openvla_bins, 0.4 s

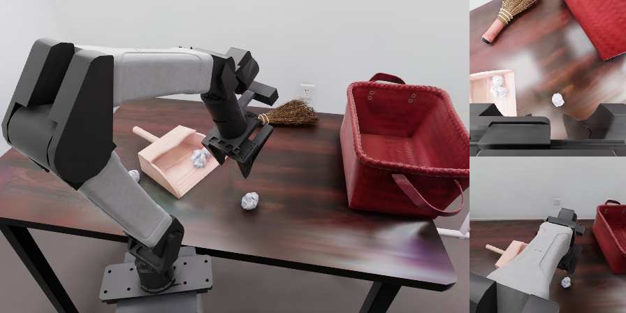R -4 23 687, 28 53 80, 76 39 -52, 67. Camera 550, 0 -79 -62

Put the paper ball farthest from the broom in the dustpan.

144 159 145 124 125 130 236
